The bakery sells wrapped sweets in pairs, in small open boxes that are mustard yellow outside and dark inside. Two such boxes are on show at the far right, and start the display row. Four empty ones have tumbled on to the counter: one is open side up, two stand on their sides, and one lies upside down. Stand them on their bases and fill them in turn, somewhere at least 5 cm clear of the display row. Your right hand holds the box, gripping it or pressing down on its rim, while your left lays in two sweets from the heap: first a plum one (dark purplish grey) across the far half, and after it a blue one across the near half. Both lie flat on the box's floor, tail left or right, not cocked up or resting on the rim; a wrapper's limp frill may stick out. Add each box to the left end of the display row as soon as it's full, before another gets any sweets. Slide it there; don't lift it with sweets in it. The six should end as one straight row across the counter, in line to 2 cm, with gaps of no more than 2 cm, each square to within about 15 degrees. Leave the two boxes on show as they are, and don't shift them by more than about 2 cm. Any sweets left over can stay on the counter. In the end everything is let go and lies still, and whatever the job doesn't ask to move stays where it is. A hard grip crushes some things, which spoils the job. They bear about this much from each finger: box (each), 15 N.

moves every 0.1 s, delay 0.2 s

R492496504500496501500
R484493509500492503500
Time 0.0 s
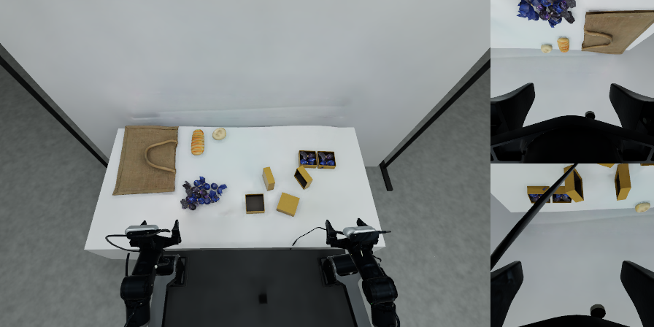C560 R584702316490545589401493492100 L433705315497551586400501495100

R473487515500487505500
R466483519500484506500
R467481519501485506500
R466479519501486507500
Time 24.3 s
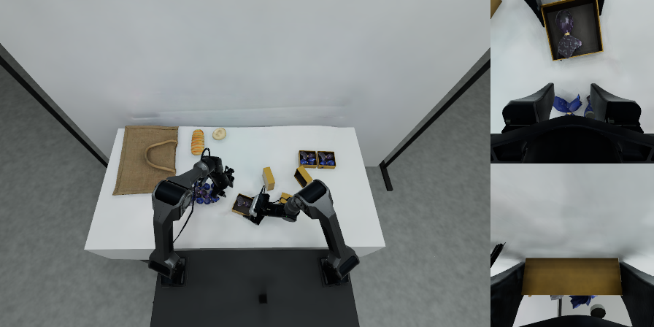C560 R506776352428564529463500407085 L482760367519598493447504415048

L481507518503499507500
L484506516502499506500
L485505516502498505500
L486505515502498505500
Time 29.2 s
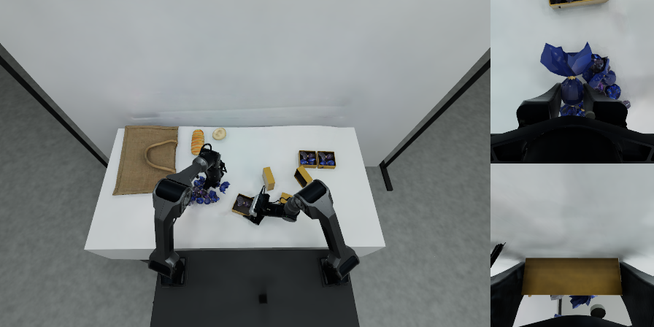C560 R506776352428564529463500407085 L470759374499600498453497412027

L506492505
L504494503
L502497501
hold
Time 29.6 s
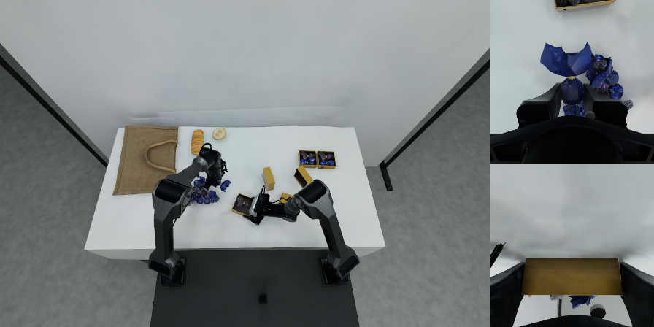C560 R506776352428564529463500407085 L471757375500600500453500412027

hold
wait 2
L508503494499499500500
L516506487499498500500
L524510478500497500500
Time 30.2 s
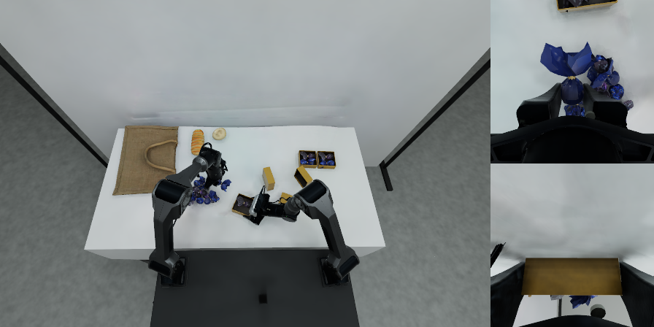C560 R506776352428564529463500407085 L471756375500600500453500412027

L528514472499496500500
L529516470500496500500
L529516470500496500500
L528516469500495500500
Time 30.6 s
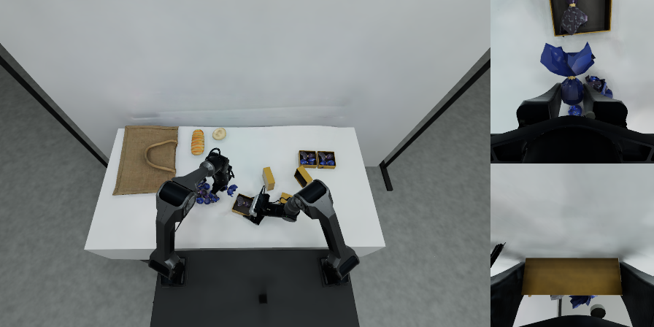C560 R506776352428564529463500407085 L480759368500600499455499410027

L528516469500495500500
L518512478500497500500
L515519481500497500500
L514528481
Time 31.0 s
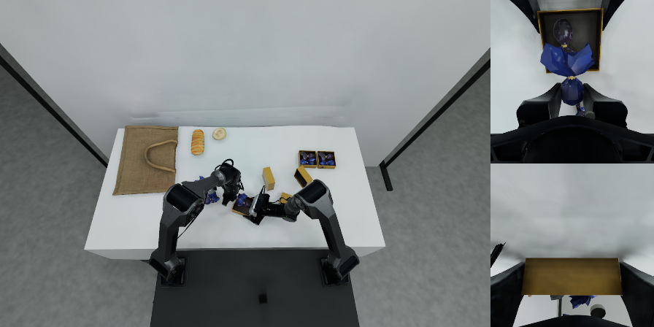C560 R506776352428564529463500407085 L490762359500600500460500409027

L511529482499497501500
L505533486
L499534492
L496531495
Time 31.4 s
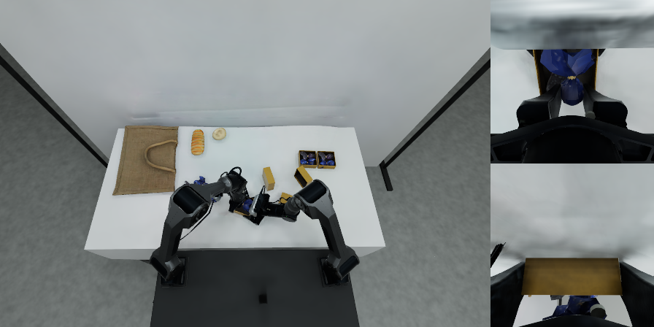C560 R506776352428564529463500407085 L496768354501600501462501407027

L495527496
L495518497
L495513497
L495510496499501501514
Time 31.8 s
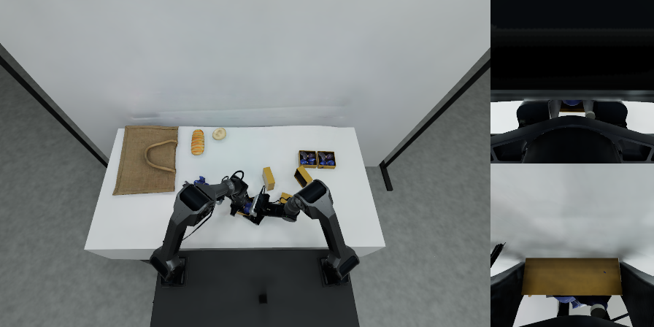C560 R506776352428564529463500407085 L496775354501600501463501407027

L494509496499501502506
L494509496
L494508496
L495507496
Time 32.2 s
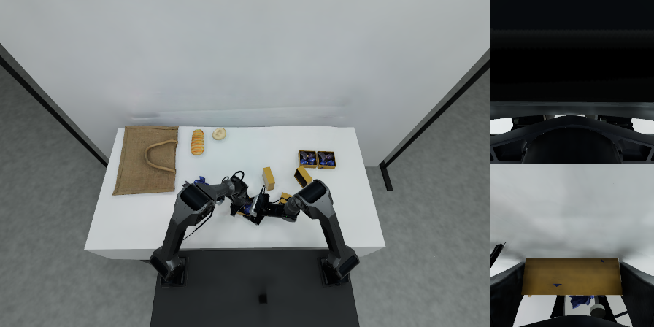C560 R506776352428564529463500407084 L496776354501600501463501407035

L496504498
L497503498
L497491498
L498479498
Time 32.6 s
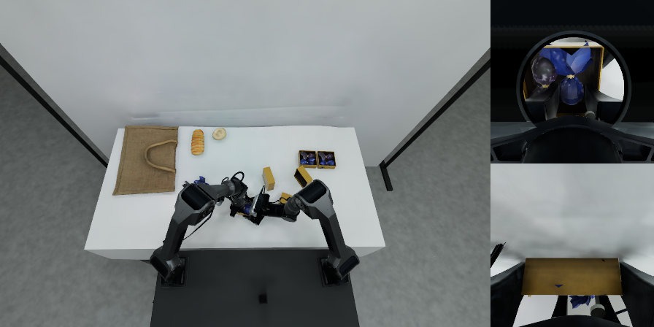C560 R506776352428564529463500407084 L496777353501600501463501407033

L488460498499503501500
L480444501500506501500
L471443502501510500500
L465449502502512501500
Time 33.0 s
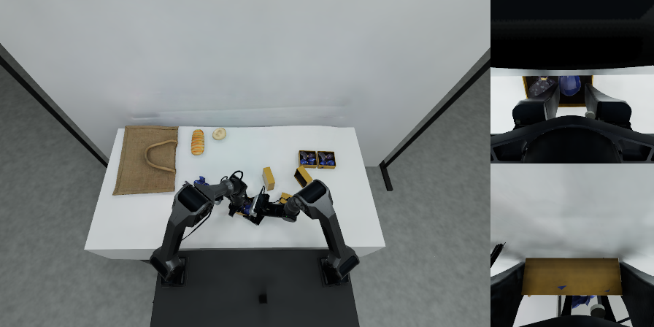C560 R506776352428564529463500407084 L494771352499600500461499408033

L469463500502511501500
L476472500501509501500
L487483500501505500500
L494489501501503500500
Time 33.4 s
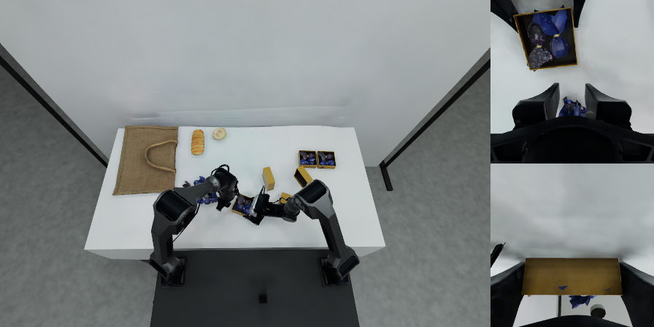C560 R506776352428564529463500407084 L484756352498600501452500412033

L498493501
L499493501
L500493502
L500493502
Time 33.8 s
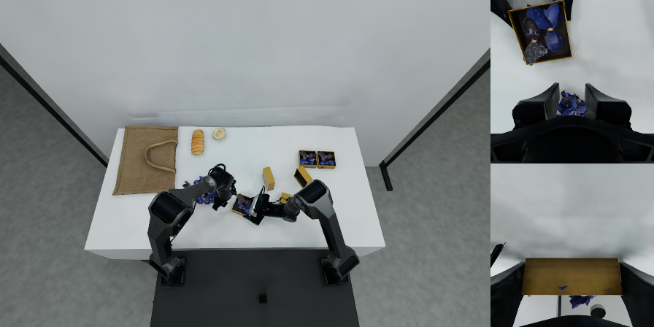C560 R506776352428564529463500407084 L482754352498600501449499414033

L500495502
L500496502
L501498502
L501499502
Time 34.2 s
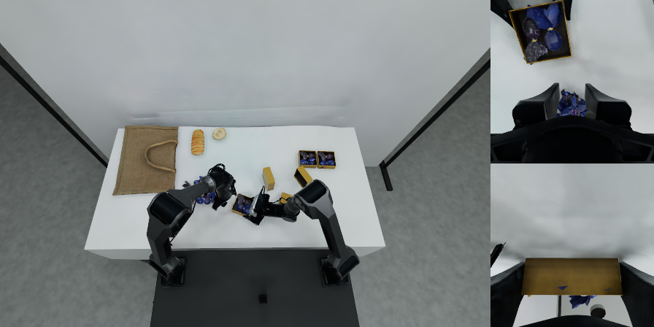C560 R506776352428564529463500407084 L482753352498600501449500414033

hold
hold
hold
hold
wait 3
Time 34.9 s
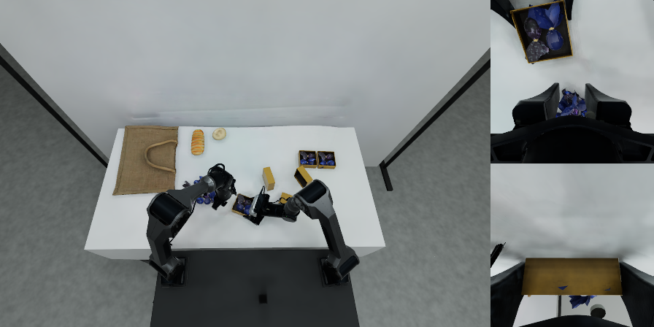C560 R506776352428564529463500407084 L482753352498600502449500414033

hold
R500500500500500500516 L489500504500501500505
R500500500500500500516 L478500508501502500505
R499498500500500500509 L467500511502502500513
R498497501 L460501511503503500511
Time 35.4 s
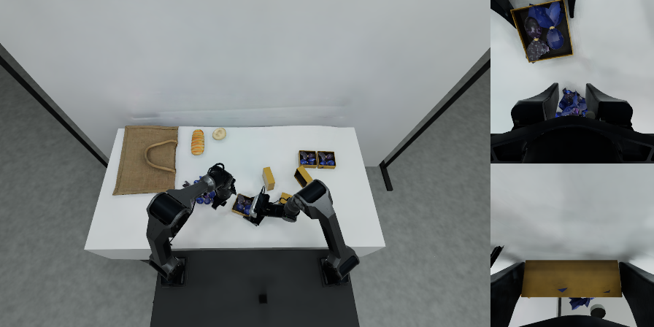C560 R506777352429564528463500407091 L481753353498600502448501415035

R498496501 L458502511504504500505
R498496501 L471502508503503500500
R500490500 L471502507503504500500
R502483499 L468502508503504501500
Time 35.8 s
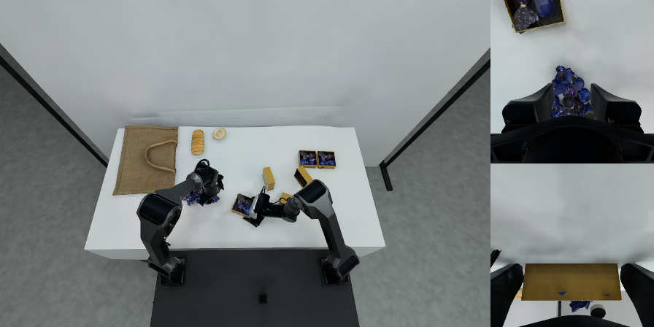C560 R507778352429565528463500407099 L469752357498600503447502415047

R505479498 L461502509503504501500
R506485497 L470502507503503501500
R505489498496503498500 L470501507503503500500
R504491499493507496500 L467501508503504500500
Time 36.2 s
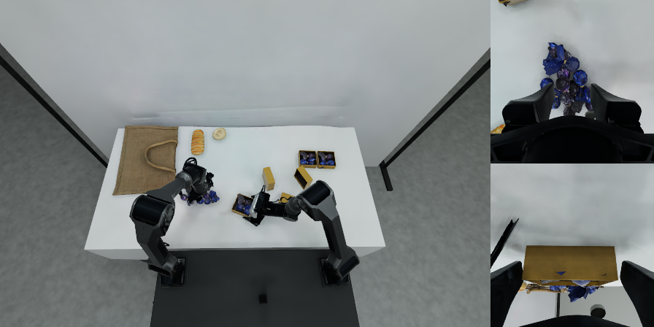C560 R507773351428564528464501407099 L456752360497600506444504418047

R503491500491509495500 L461501510503505500500
R501493499493507496500 L471502507503503500500
R499495501493508496500 L472501507503503500500
R496495503493509496500 L469501507503503500500
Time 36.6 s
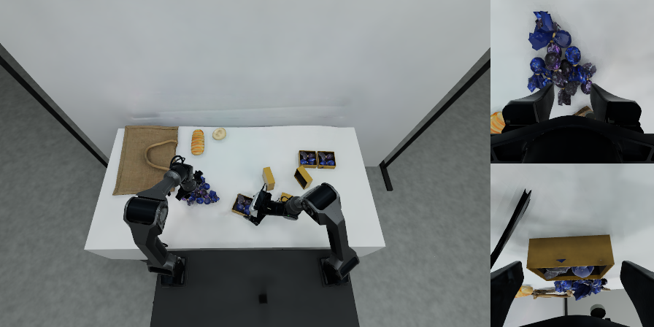C560 R508770351433569528458496409099 L444752363497600509440505420047

R495495504493510496500 L465501507503504500500
R495495504495509497500 L471501506503503500500
R495495505493512496500 L486501504
R494495505492516494500 L497501502
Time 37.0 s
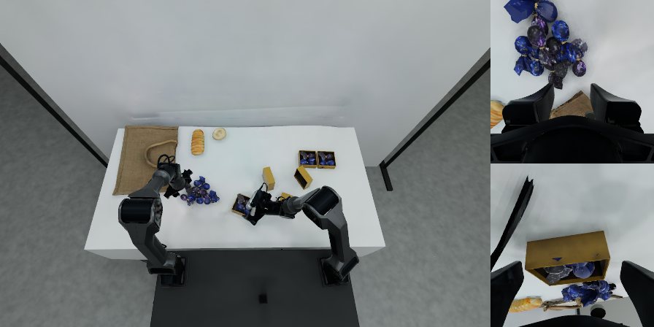C560 R508770350439574528451492413099 L434753365496599511438506422047

R494494506490521494500 L502501502
R494494506490523494500 L503501501
R495494506491524494500 L503501501
R495494505492525494500 L503501501
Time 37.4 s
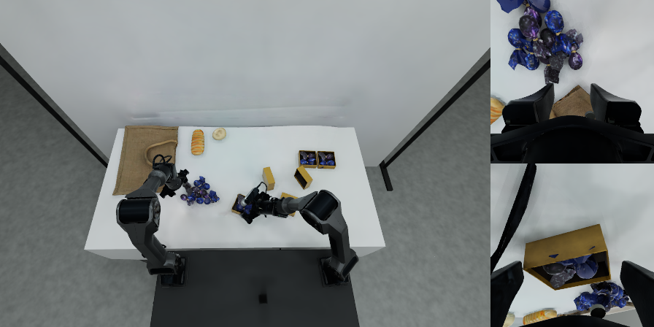C560 R506770351451582530436489424099 L430753365496599512436507423047

R495493505493525495500 L502501500
R495493504493526496500
R496494504495525496500
R497496504496524495500
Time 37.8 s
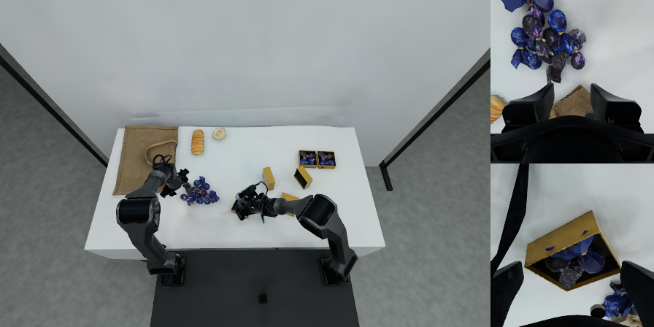C560 R504768352466588533417489445099 L431753366497599513437508423047

R498499503496526495500
R499501503496526495500
R499501503496527496500
R499501502497527496500
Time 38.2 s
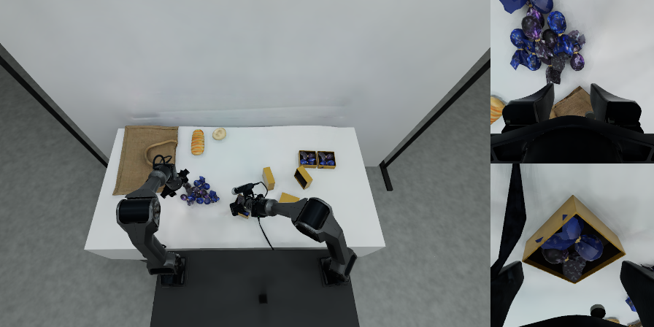C560 R502766353479590538406492468099 L431753366497599513437508423047

R500500501498527496500
R500499500498526496500
R501499499499526496500
R500499498499527497500
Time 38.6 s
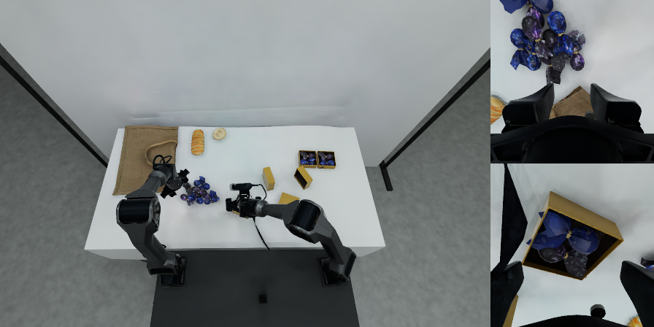C560 R500766354494591540400495495099 L431753366497599513437508423047

R501499497500527497500
R501498496501527497500
R502499496501519498500
R503501496500510498500
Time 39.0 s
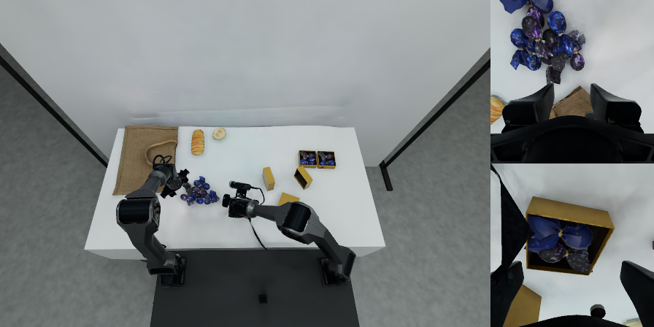C560 R499765355508591541403498523099 L431753366497599513437508423047

R504502497499504498500
R503502498499502499500
R502502499
R502502499
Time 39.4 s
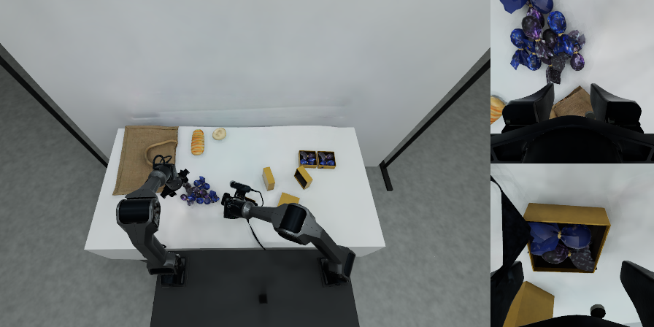C560 R499764354513590541406499533099 L431753366497599513437508423047

R502501499
hold
hold
hold
